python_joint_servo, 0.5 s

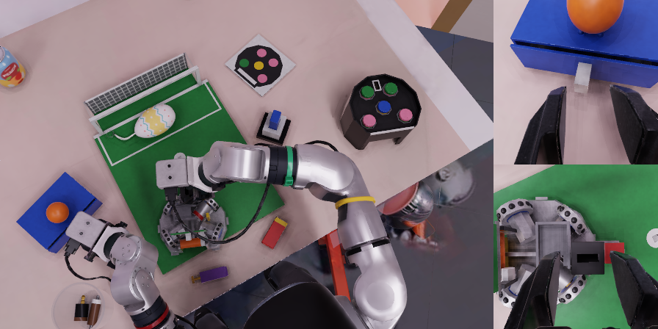R joints -95 -33 67 19 67 65 26, 343 19 93, 20 45 -87, 91 -41 0, 40. L joints -35 12 9 -5 -44 57 60, 387 229 45, 68 45 -58, 54 -84 -1, 33. Camera 93 36 915, 27 -17 -95, -52 -85 0
right.servo_j([-1.654, -0.578, 1.165, 0.332, 1.164, 1.128, 0.453])
right.gripper.move(0.040)
left.servo_j([-0.615, 0.211, 0.151, -0.080, -0.774, 0.997, 1.053])
left.gripper.move(0.033)

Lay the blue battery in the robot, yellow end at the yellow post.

right.servo_j([-1.639, -0.551, 1.183, 0.361, 1.147, 1.108, 0.450])
right.gripper.move(0.039)
left.gripper.move(0.034)
